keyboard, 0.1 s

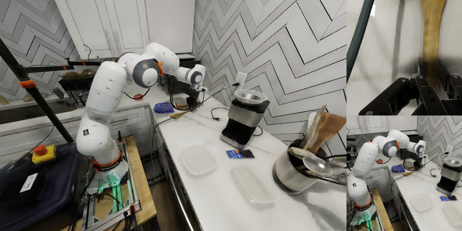R 140 494 789, -16 98 -12, -59 0 81, 23. Camera 508, -1 58 82, 100 2 0

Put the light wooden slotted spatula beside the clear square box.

> r11 x23
